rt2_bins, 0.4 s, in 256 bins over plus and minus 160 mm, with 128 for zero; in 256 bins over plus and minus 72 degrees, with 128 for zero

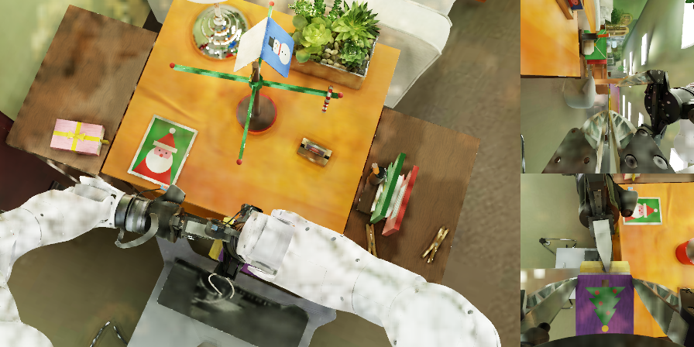R 311 36 161, 0 30 -95, 100 1 0, 95. L 310 74 138, 15 -99 0, 0 0 100, 2. Camera 224 -60 1336, 20 9 -98, 39 -92 0

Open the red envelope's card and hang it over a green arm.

0 128 122 145 156 128 128 127 129 129 128 128 128 128 255
